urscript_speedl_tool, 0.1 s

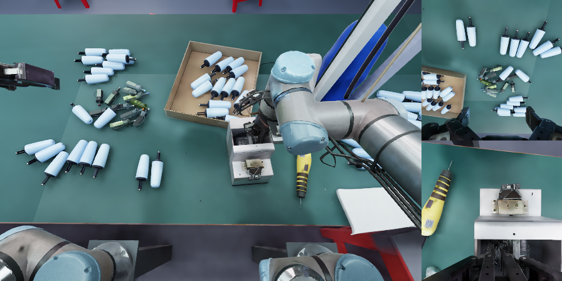R 158 615 302, -1 100 0, -100 -1 -8, 10. L -367 344 294, 2 88 48, -100 2 2, 88. Camera 757, -1 90 43, 100 1 0

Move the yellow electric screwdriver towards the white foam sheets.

speedl(in_tool([0.008, -0.023, -0.099, 0.00, 0.01, 0.10]), a=5) # right
rq_move(205) # right
speedl(in_tool([0.000, 0.000, 0.000, 0.00, 0.00, 0.00]), a=5) # left
rq_move(0) # left
